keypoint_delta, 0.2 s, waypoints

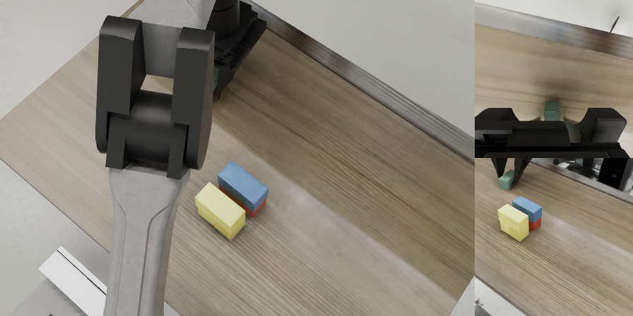R -47 727 461, 0 100 -2, 88 -1 -48, 49. Camera 750, 0 90 43, 100 0 0

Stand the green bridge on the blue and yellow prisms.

R501499500495499503503500499
